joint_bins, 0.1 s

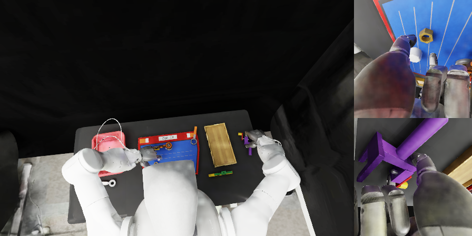R joints 82 -48 -52 46 -62 -25 17, 456 -492 17, 2 4 -100, -97 25 -1, 47, tips -53 -67 199, -51 -126 199, -26 -77 96, -8 -80 90, 10 -87 79. L joints 109 -27 -70 90 -90 -34 9, 361 112 56, -12 -13 -98, 69 -72 2, 42, tips -50 70 195, -48 120 196, -25 79 99, -6 81 93, 14 87 83. Camera 62 -8 1295, 43 -3 -90, -9 -100 -1

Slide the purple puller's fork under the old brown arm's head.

128 128 128 128 128 128 128 0 128 128 128 128 128 128 128 128 128 128 128 128 128 128 128 128 128 128 128 128 128 128 115 128 128 128 128 128 128 128 128 128 128 128 128 128 128 128
